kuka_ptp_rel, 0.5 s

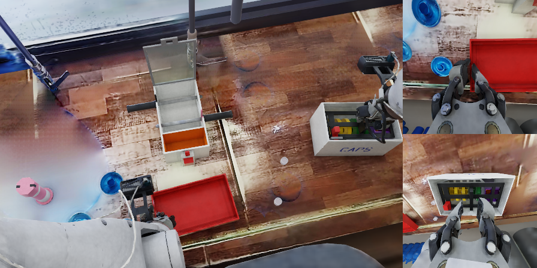R joints 57 -29 -62 -94 30 29 56, 455 -426 132, 23 -4 -97, -20 -98 -1, 32. L joints -40 -77 54 -128 -105 34 34, 345 115 46, 44 2 -90, 5 -100 0, 3. Camera 188 38 898, 37 -8 -92, -21 -98 0

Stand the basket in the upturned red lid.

R: PTP_REL {A1 -6.37, A2 -4.18, A3 0.93, A4 6.91, A5 3.47, A6 -3.69, A7 2.51}
R: GRIP(27.5)
L: PTP_REL {A1 0.09, A2 -0.02, A3 0.09, A4 0.17, A5 0.43, A6 -0.09, A7 -0.45}
L: GRIP(24.0)
